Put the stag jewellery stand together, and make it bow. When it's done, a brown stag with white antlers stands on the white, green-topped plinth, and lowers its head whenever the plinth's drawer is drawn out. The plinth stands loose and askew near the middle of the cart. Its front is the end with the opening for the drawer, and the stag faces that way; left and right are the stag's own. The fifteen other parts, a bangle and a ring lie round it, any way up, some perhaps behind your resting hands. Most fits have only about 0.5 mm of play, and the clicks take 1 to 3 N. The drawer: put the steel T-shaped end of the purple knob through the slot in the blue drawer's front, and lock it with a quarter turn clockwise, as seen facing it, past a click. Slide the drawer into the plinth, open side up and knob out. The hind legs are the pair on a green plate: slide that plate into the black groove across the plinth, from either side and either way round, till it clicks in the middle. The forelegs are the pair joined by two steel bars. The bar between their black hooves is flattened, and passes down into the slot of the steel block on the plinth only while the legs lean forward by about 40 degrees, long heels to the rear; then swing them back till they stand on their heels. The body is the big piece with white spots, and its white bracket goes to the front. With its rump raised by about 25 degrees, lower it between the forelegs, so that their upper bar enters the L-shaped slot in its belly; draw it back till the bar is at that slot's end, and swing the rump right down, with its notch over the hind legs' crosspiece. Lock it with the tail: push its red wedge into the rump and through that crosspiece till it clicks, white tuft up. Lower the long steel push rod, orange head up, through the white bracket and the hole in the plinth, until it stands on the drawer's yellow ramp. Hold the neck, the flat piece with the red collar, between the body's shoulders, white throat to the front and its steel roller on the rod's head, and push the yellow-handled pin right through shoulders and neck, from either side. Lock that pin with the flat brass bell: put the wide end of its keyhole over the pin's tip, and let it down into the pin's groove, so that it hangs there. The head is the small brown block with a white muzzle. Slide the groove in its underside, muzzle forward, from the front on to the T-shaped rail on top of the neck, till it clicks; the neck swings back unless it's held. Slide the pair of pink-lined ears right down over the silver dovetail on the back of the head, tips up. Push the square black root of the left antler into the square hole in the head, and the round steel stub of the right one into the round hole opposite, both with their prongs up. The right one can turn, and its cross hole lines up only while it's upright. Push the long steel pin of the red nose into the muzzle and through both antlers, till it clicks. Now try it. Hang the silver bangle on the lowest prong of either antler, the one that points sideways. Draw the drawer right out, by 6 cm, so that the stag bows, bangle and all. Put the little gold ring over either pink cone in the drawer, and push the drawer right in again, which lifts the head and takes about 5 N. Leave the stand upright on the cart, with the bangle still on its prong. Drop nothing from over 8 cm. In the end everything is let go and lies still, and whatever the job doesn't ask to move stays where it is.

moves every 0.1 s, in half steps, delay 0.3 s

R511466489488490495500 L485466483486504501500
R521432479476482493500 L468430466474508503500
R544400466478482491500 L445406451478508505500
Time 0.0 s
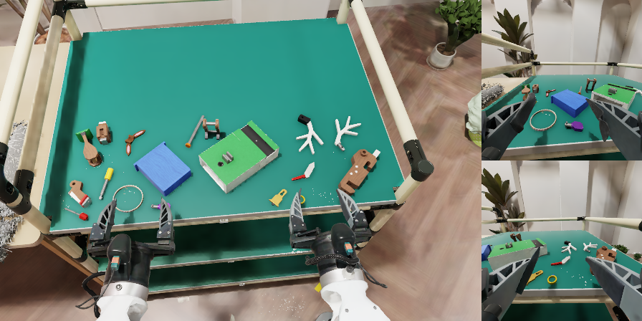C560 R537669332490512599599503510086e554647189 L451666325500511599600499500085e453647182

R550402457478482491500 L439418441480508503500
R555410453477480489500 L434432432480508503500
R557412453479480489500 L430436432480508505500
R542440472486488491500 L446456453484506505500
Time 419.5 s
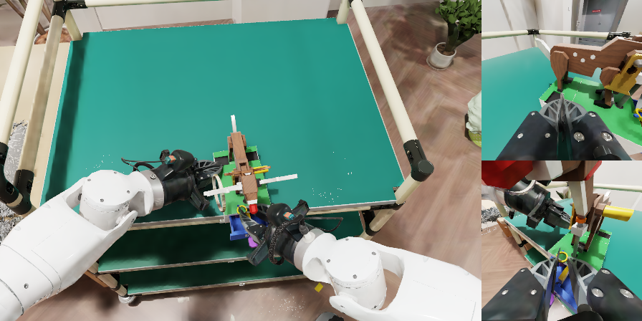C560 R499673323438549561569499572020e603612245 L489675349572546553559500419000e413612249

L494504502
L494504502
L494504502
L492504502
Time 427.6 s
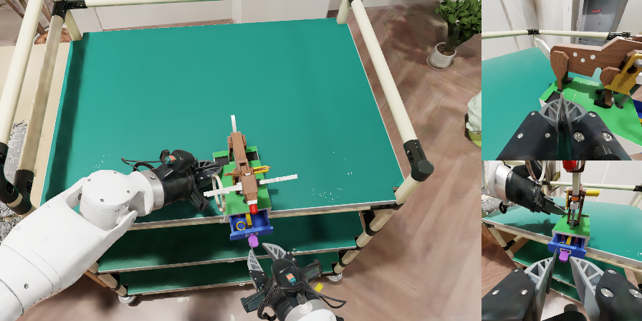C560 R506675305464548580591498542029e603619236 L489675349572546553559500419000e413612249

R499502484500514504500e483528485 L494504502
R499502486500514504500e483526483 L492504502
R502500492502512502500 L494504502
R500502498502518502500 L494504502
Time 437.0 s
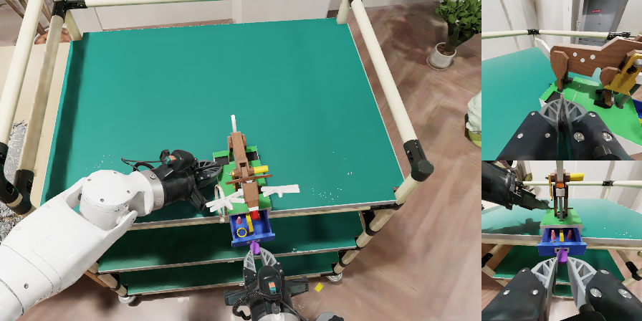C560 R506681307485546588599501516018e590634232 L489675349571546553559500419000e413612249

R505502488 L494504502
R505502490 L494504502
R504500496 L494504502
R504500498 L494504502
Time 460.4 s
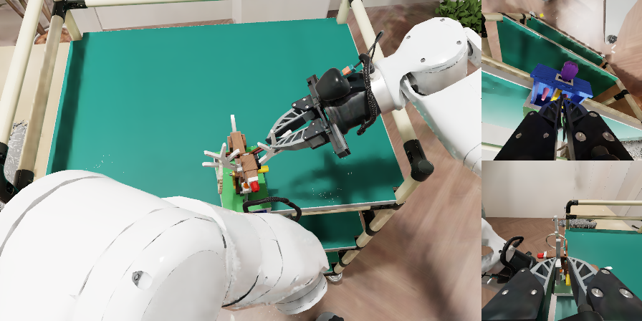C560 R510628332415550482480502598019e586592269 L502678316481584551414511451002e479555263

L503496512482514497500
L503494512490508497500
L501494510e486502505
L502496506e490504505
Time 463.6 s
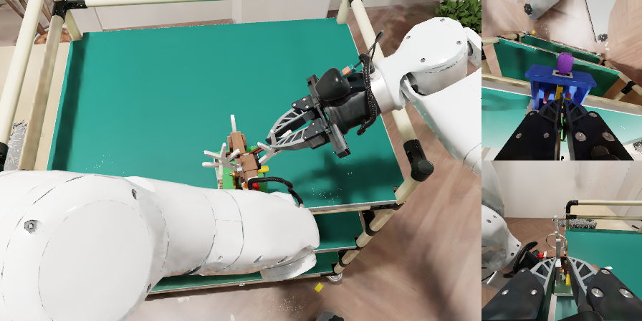C560 R510628332415550482480502598019e586592269 L502679319485590542406501465001e467560268

hold
hold
hold
hold
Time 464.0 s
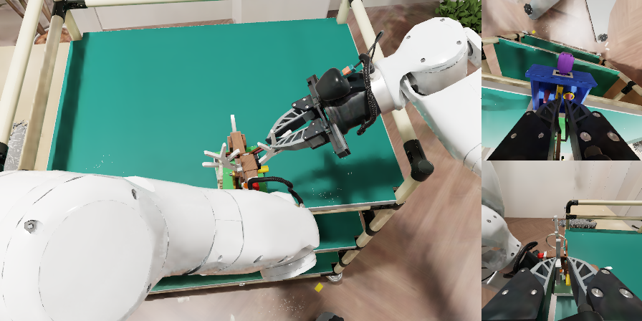C560 R510628332415550482480502598019e586592269 L502679319485590542406501465007e467560268

L500494498
L502488494
L509480486e484496503
L515476481e482494503
L519476473
L520472471
L511480483
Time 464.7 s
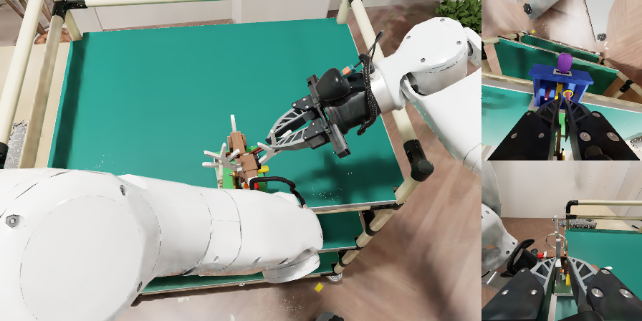C560 R510628332415550482480502598019e586592269 L503677318484589542406500465006e466559268

L504492492
hold
hold
hold
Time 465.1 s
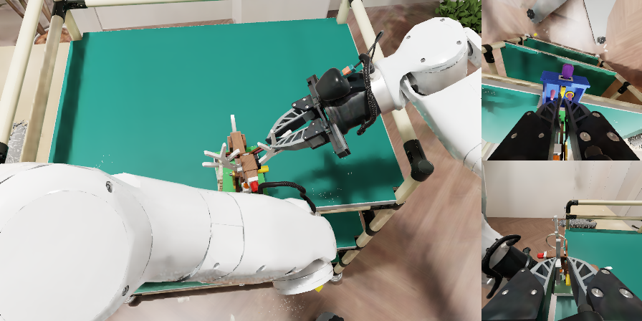C560 R510628332415550482480502598019e586592269 L506673314485589542406501465006e465557267

hold
L506494472500500500493
L511488445500500500493
L504490428496496492500
L494494426493490486500
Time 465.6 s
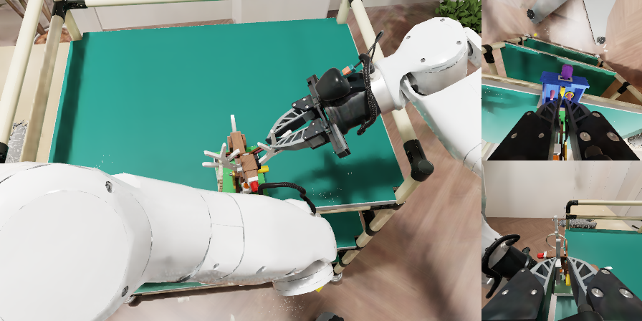C560 R510628332415550482480502598019e586592269 L506672313485589542406501465003e464556267

L489498445493490488500e452502507
R503502488512500501500e533490484 L487498447491486481500e431510508
R505504478522500503500e556490467 L477502437487480475500
R505506476514498501500 L482502455491488483500
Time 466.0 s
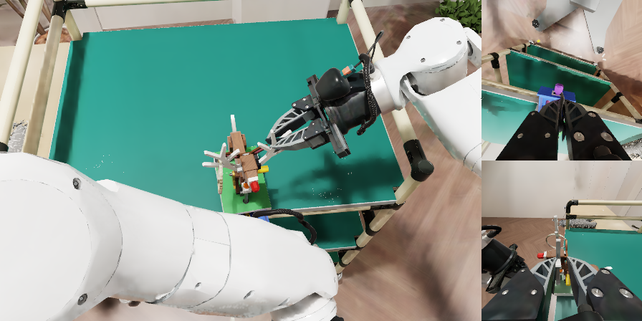C560 R510628332415550482480502598019e587592268 L505671300488591539408505460000e459553267

R501506474516498503500 L484500463491488483500
R502508472524498503500 L478498459489480475500
R504512466528498504500 L468500458486476471500
R500510466530498506500 L470500464486478471500
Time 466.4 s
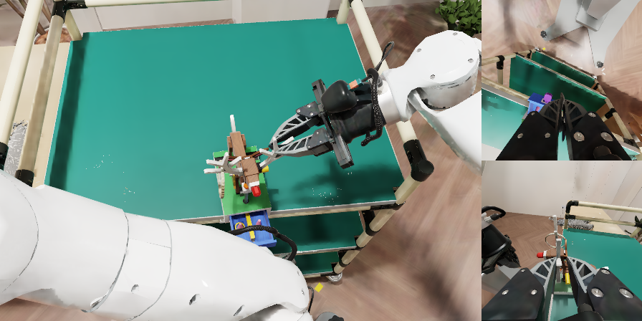C560 R511628330414550489481490598019e595591263 L502670291497594533415515450000e446555267

R502514466528498506500 L469498476486478471500
R502514466528498506500 L469498484486476471500
R502516468528498506500 L466500498488476471500
R502518468528498506500 L468502504488476471500
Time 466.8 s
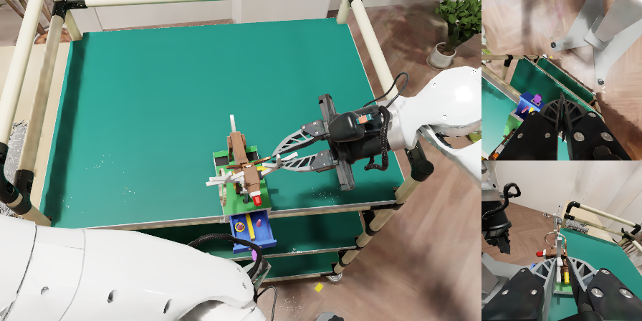C560 R512630325413549499482469593019e604592255 L497670284512596525427526436000e427559264

R502516472524498505500 L467502512485474473500
R501516474520498505500 L469500518485476473500
R499514480518498503500 L472500535488476471500
R499514482514498503500 L472502541488474471500
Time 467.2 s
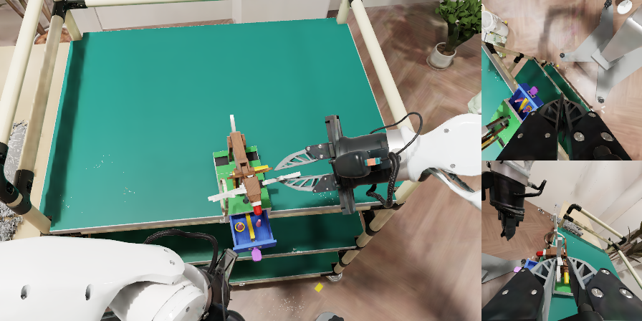C560 R513633320411545509483449584019e610593247 L491669284528594519445533423000e410563255

R499512484512498503500 L473502547487474473500
R501514484512500503500 L477500551487476473500
R501514482508500502500 L481502559487476473500e479540481
R501516482 L481504563487474473500e487542487
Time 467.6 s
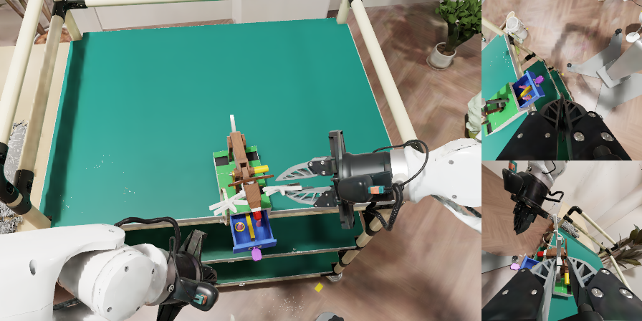C560 R513636317410541514484438577019e613593242 L486668290545588516466534412000e399568247

R519500485 L486506565488474471500
R539486486 L490506570488476471500
R551478491 L494508572487478473500
R548474493 L500508574489478475500
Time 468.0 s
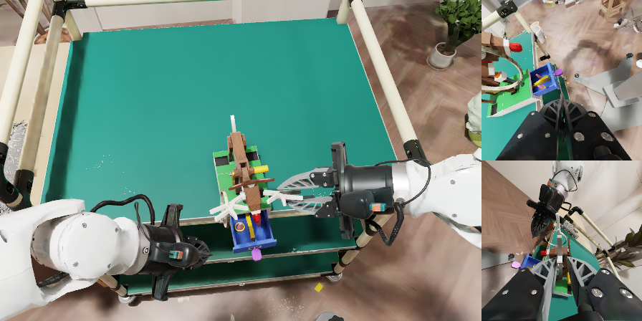C560 R514638314409539516485435574019e615593239 L484668302559579518489530405000e396575244

R528482496 L502508546493486486500
R522488495498506504500 L506510544493488486500
R524486493494512508500 L513508559489482477500
R520492493496510506500 L507510548493486484500
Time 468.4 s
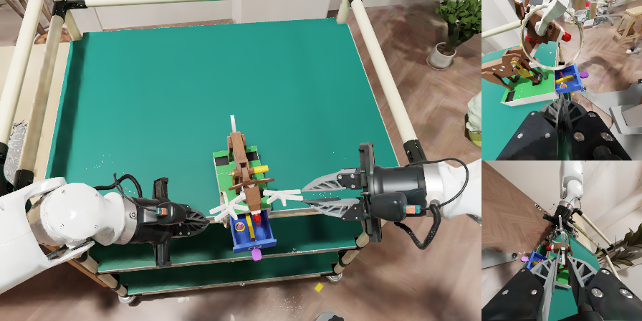C560 R523635312409540516484435574019e618590234 L483668315570568522509522403000e399581247

R511502491492512508500 L510510547493488486500
R507506488485520513500 L519508561491484479500e533548520
R507510488487518509500 L515510553493486484500e529546516
R503514484487516509500 L519514549491486483500
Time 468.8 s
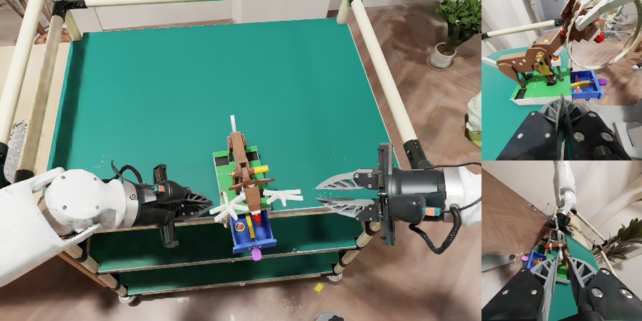C560 R528632311409536521493437577019e620587229 L485669325576560526521514403000e403587251

R501516484485520513500 L527510560491484479500
R499520482487516511500 L525510551493486482500
R495526480485518513500 L513510525496492492500
R491530477481526515500 L505506510
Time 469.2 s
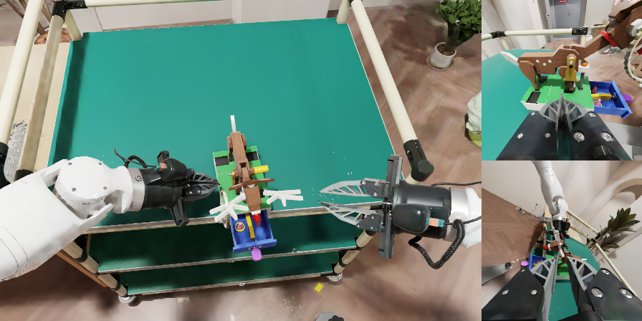C560 R529633310410530532510444582019e622586224 L488670337580551531533505406000e409594255

R486542469479528517511 L504502504
R482544467479526519511
R480552467479526517507 L502504498
R478554469479526517500 L502504498
